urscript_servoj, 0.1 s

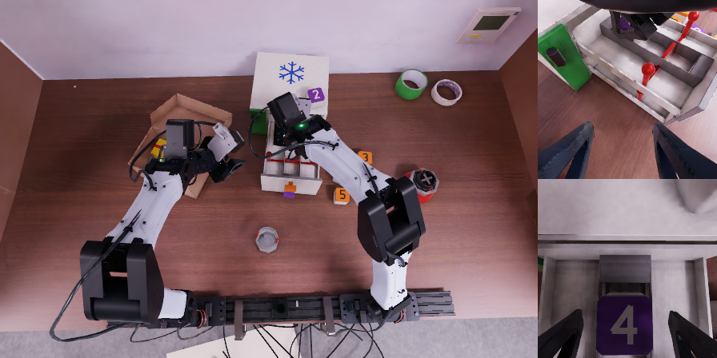R joints 28 119 96 -40 19 32, 466 -50 118, 53 -7 -84, -13 -99 0, 69. L joints -5 93 60 -21 39 41, 383 111 151, 41 -67 -62, -86 -52 0, 48. Camera 29 34 894, 36 -1 -93, -2 -100 0
servoj([0.4931, 2.0718, 1.6777, -0.7035, 0.3237, 0.5540]) # right
rq_move(67) # right
servoj([-0.0951, 1.6204, 1.0515, -0.3651, 0.6859, 0.7091]) # left
rq_move(124) # left

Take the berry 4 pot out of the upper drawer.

rq_move(76) # right
rq_move(126) # left
